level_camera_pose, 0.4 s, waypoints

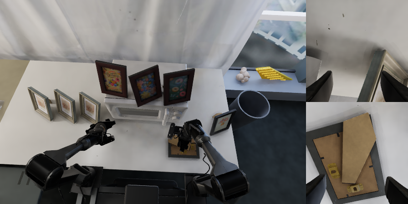R 185 888 200, 0 100 -2, 35 2 94, 75. L -284 922 297, -17 81 55, -94 4 -34, 59. Camera 992, 2 90 43, 100 -2 0
R546722300500600498535502594075 L429731324483581555406504466059

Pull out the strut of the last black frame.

R546722300500600498535502594076 L429727322482581555406503465058
